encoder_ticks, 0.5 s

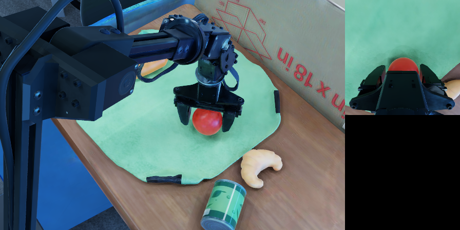R joints 17 20 15 0 54 -24, 322 94 28, 1 -1 -100, 65 -76 1, 50. Camera 39 -205 590, 35 48 -80, 80 -59 0
2246,2275,2221,2050,2657,1779,50

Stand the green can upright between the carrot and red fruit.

2235,2210,2176,2016,2815,1791,51
